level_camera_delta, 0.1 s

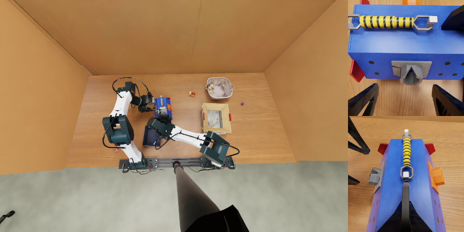R -77 769 299, -10 57 82, 99 0 12, 6. L -164 778 361, 59 80 7, 12 0 -99, 61. Camera 896, 0 94 35, 100 0 0

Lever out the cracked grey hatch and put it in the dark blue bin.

R500500500500500500494 L507511494498500500501
